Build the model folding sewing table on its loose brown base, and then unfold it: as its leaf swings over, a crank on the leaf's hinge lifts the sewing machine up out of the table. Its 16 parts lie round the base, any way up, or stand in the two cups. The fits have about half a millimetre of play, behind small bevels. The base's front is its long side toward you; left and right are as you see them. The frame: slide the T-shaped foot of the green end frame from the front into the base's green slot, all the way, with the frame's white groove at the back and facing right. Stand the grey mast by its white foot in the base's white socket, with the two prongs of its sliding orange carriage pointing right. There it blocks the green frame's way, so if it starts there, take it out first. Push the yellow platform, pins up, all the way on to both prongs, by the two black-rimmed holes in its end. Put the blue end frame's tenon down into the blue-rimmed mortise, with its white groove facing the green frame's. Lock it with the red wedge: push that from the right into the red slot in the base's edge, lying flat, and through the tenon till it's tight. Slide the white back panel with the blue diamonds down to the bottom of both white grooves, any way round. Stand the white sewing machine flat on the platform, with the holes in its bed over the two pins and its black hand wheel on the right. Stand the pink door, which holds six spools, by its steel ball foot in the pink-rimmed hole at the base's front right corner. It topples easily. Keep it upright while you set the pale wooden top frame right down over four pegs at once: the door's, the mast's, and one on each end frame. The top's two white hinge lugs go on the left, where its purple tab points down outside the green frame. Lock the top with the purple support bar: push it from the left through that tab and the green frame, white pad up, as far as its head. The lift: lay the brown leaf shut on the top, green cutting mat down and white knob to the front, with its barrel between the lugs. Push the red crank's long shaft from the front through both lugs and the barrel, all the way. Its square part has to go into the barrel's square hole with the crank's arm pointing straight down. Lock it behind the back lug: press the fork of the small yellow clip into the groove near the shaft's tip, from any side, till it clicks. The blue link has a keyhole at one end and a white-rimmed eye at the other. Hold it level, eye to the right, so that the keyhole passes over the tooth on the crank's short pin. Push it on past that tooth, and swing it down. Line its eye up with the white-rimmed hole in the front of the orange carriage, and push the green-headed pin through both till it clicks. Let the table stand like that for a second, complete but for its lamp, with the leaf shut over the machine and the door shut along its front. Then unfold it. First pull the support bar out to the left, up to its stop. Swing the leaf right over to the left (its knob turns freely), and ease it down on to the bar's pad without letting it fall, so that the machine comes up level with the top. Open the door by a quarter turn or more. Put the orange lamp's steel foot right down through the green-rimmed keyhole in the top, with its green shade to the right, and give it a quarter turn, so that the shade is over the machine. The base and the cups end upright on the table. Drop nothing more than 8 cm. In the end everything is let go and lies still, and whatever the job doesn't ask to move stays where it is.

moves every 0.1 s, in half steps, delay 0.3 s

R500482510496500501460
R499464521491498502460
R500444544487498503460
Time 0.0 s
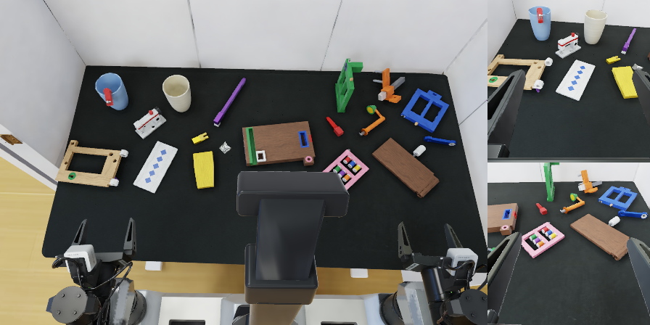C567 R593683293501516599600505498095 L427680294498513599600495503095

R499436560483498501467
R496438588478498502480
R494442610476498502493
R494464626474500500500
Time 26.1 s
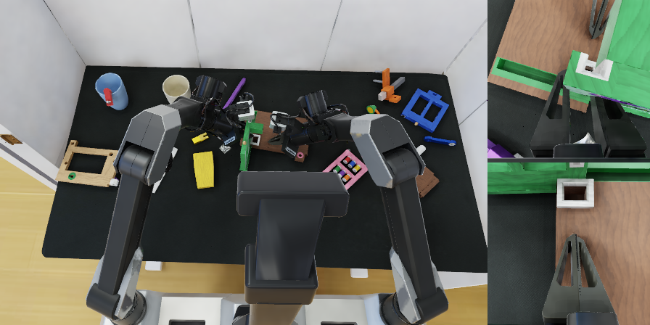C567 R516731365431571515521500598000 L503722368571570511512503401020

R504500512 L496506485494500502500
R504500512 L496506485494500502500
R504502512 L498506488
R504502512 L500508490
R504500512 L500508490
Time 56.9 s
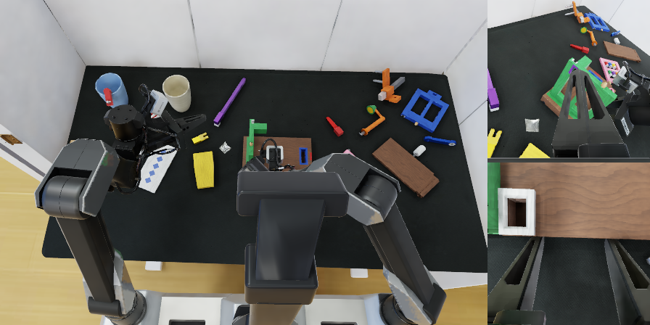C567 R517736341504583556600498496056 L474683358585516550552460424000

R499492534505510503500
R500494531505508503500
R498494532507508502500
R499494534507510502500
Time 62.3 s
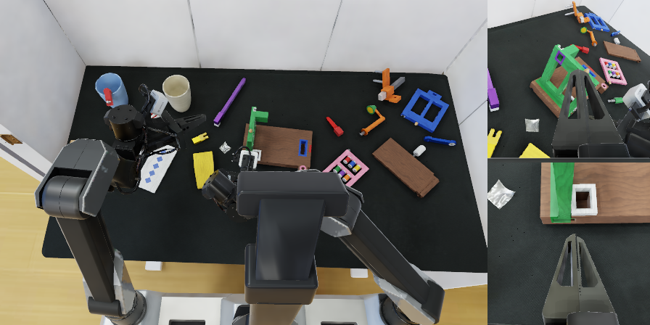C567 R502729345515559579598499482000 L474683358585516550552460424000

R500504510
R502502509
R501500504
R501500504
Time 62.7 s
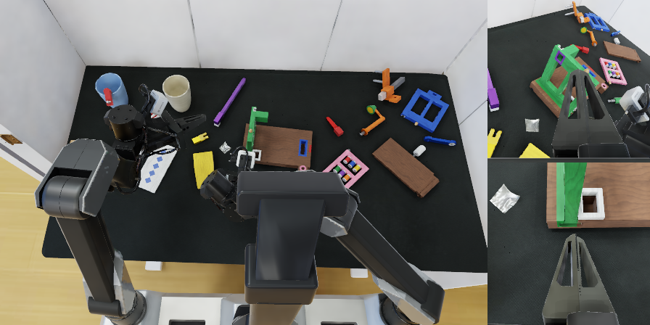C567 R501729346515558580598500482000 L474683358585516550552460424000

R501500504
R501500504
hold
hold
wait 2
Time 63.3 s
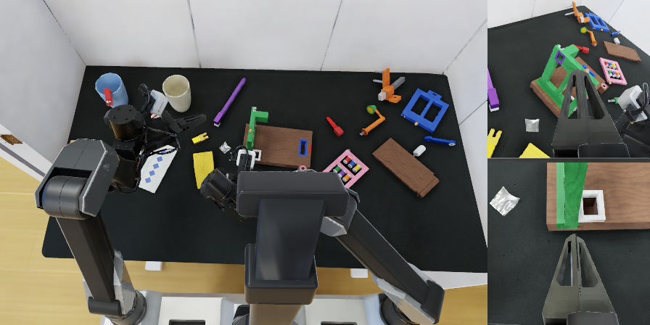C567 R501729346515558580598500482000 L474683358585516550552460424000

hold
R502500509
R503502516
R502502519
R502502512
R500502510
R499500511
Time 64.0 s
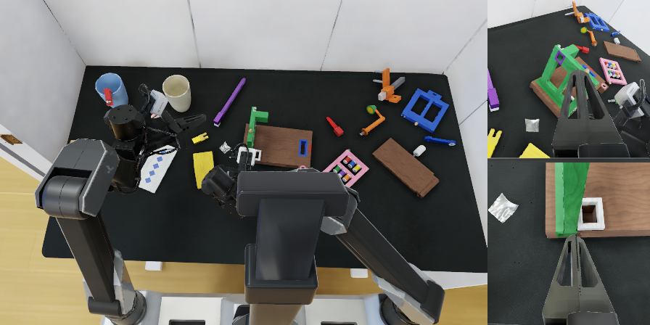C567 R502729349516557581598500481000 L474683358585516550552460424000

R500502513
R502500512
R501502507
hold
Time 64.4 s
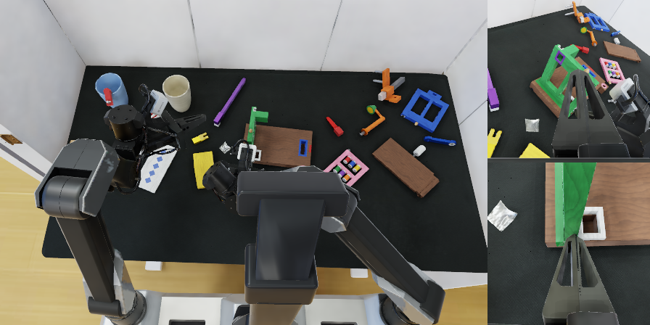C567 R502729352515557581598500482000 L474683358585516550552460424000

hold
hold
R497500484
R495500471
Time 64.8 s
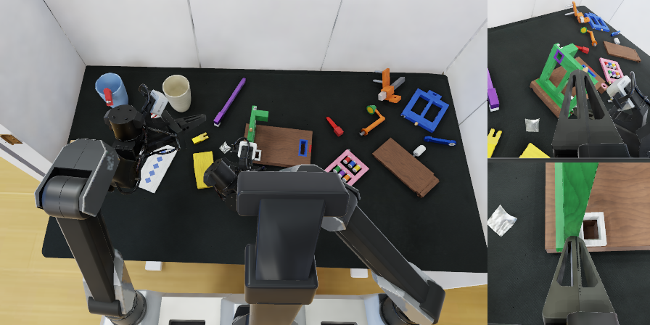C567 R502729352515557581598500481000 L474683358585516550552460424000

R494500474
R493494472
R497492477
R497490477
R496490480
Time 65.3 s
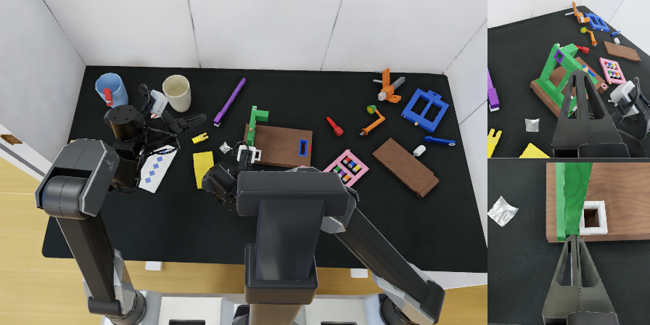C567 R501730348515557580598500481000 L474683358585516550552460424000

R496488480
R495484478
R495488484
R495492491
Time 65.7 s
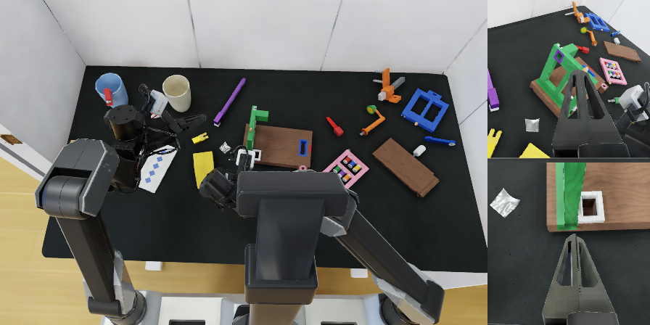C567 R501728346516557580598500481000 L474683358585516550552460424000

R500494497
R500496497
R500496497
R500496497
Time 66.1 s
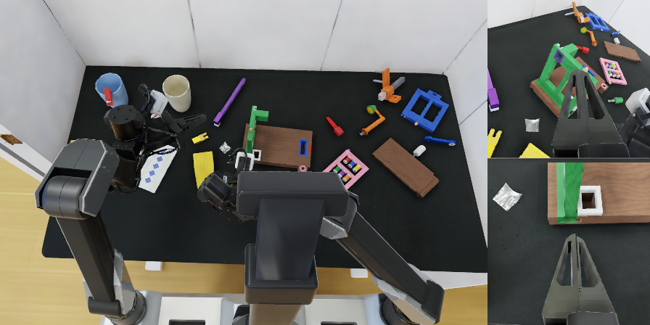C567 R500727344515558580598499482000 L474683358585516550552460424000

R499496498
hold
hold
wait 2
R516510513494500505536
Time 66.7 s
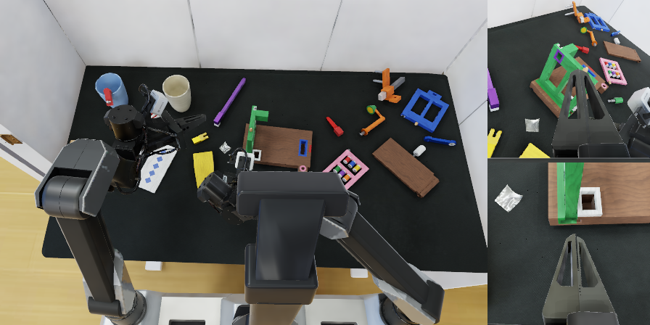C567 R500727343514558580598500482005 L474683358585516550552460424000

R531518526485502510536
R547506514471492508525
R552492491461480506506
R569466470456468502500
R585454462452460501500
R611444485459468507500
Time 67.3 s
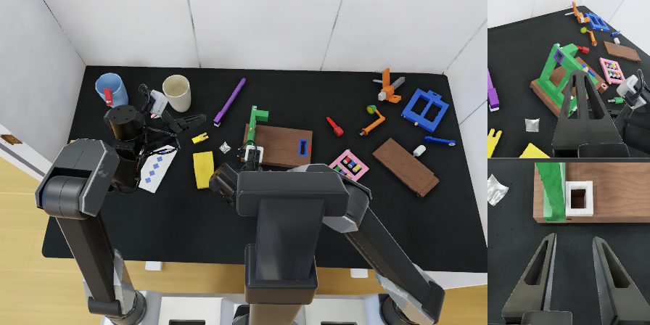C567 R508728343503576565600502493035 L474683358585516550552460424000

R627442511467478514500
R631452541481498518500
R626460563492512522500
R618470577502522524500
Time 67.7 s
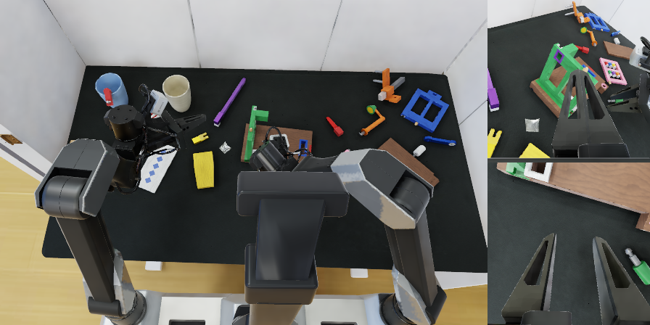C567 R524720339485590541598508516035 L474683358585516550552460424000

R617476588507532525500
R616482589512536524500
R617488591513538523500
R617492588513542523500
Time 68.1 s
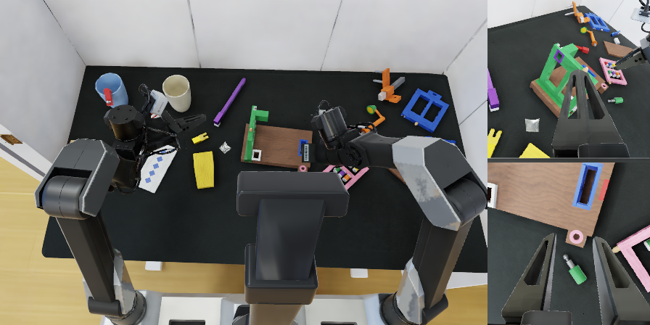C567 R547713352475587542596526504035 L474683358585516550552460424000

R619496587514544524500
R621504583514546527500
R624510580515548529500
R624518574515548531500
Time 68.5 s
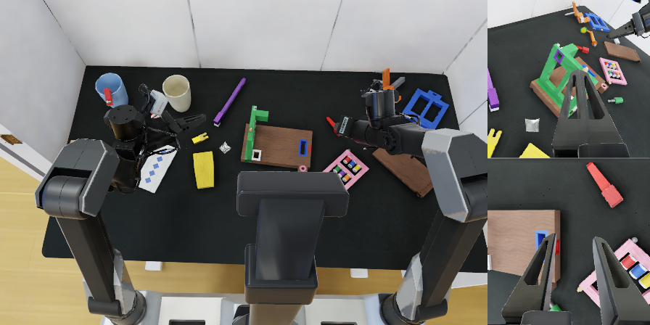C567 R569710370474578557588544481035 L474683358585516550552460424000

R625526569515548537500
R612536559511546540500
R596544549510542538500
R565548540508530535500
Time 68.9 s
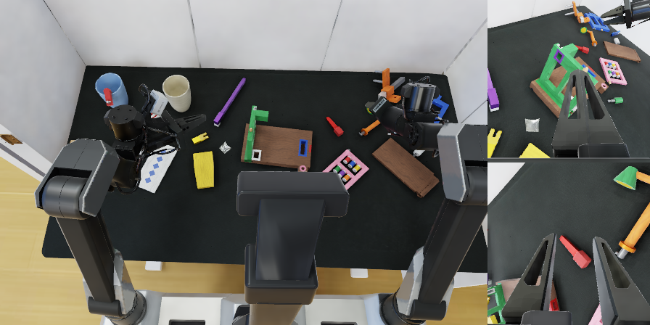C567 R591712385478565573563567460035 L474683358585516550552460424000

R543548534505522532500
R518540532502514522500
R500534528502506512500
R497516518502502506500
